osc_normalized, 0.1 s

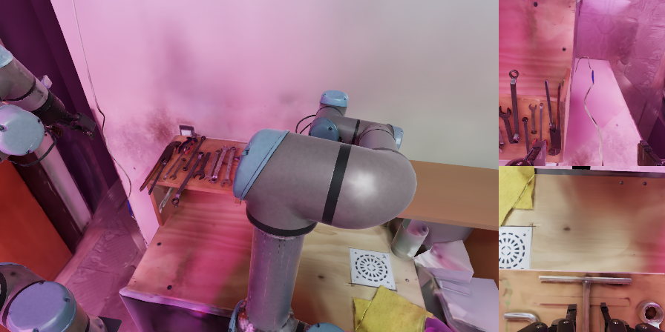R 543 -309 337, -4 0 -100, 2 100 0, 24. L 373 382 576, 48 2 -88, -4 100 1, 88. Camera -237 -186 1029, 76 12 -63, 15 -99 0

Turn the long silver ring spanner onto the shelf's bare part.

[0.008, 0.008, 0.001, 0.000, 0.000, 0.000, 0.46, 0.000, 0.000, 0.000, 0.000, 0.000, 0.000, -1.00]
